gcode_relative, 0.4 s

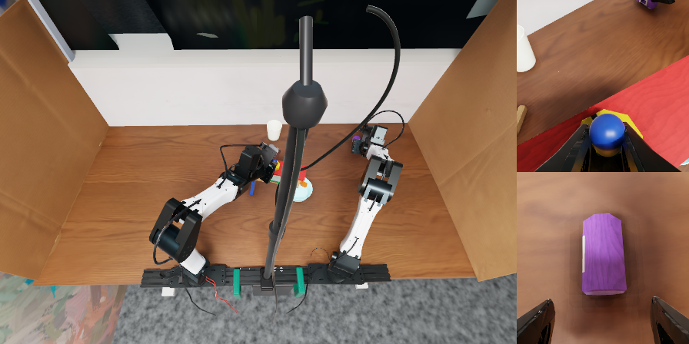R 571 -470 53, 70 -10 -71, -15 -99 -1, 58. L 370 -35 204, 62 -62 -49, -70 -71 1, 17. Camera -184 42 995, 55 -2 -84, -2 -100 1

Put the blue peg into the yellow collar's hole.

T1 G91 G1 X0.0 Y0.0 Z0.0 A0.0 B0.0 C0.0 S58.2
T2 G91 G1 X-0.2 Y-0.4 Z2.0 A-0.3 B-0.2 C0.0 S32.5
